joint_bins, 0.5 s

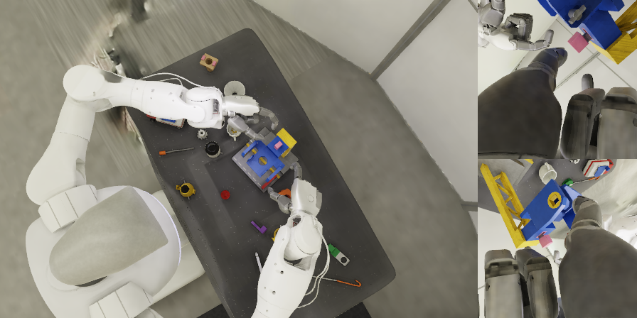R joints 104 -44 -6 82 -67 26 -1, 543 -73 314, -11 47 -88, -97 -24 -1, 83, tips -59 -50 198, -58 -147 197, -23 -77 97, -4 -81 91, 15 -88 82. L joints 87 -52 1 93 -46 -10 -11, 578 83 322, 23 -85 -47, 97 25 3, 36, tips -46 75 198, -44 120 197, -21 75 100, -1 76 94, 18 83 84. Camera 385 -87 1322, 8 14 -99, 87 -50 0

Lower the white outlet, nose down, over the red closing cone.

128 128 128 128 128 128 128 228 128 128 128 128 128 128 128 128 128 128 128 128 128 128 128 143 100 115 143 101 174 132 155 125 122 129 125 136 129 128 128 128 128 128 128 128 128 128
